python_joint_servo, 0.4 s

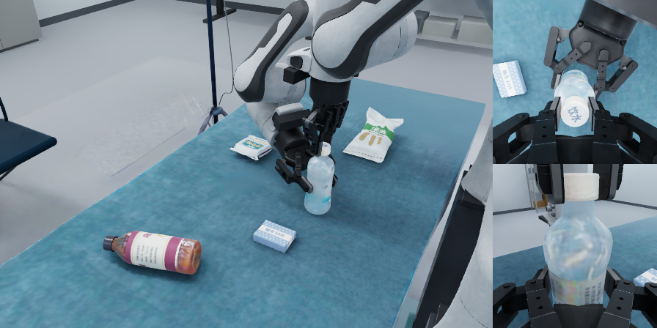R joints 19 43 -8 -110 50 82 153, 347 17 74, -79 57 -24, 59 81 -1, 53. L joints 8 -15 -43 -151 -15 140 -55, 353 15 171, 2 -1 -100, -23 -97 0, 29. Camera 123 743 621, 41 -72 -55, -87 -49 0
right.servo_j([0.339, 0.744, -0.135, -1.914, 0.869, 1.424, 2.676])
right.gripper.move(0.053)
left.servo_j([0.141, -0.256, -0.755, -2.627, -0.262, 2.444, -0.952])
left.gripper.move(0.029)

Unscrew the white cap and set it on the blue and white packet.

right.servo_j([0.341, 0.747, -0.137, -1.915, 0.869, 1.435, 2.670])
right.gripper.move(0.013)
left.servo_j([0.143, -0.306, -0.750, -2.597, -0.299, 2.345, -1.056])
left.gripper.move(0.000)
